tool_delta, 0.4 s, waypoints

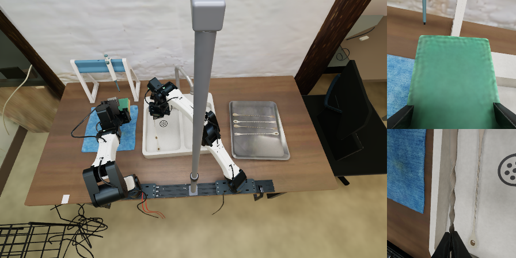R -199 853 532, -44 89 -7, 87 45 18, 4. L -357 803 538, -4 51 86, 98 -16 15, 57. Camera 999, 1 88 48, 100 -1 0

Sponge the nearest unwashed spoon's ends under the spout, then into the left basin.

R491504508501493496496 L505507497495500502460
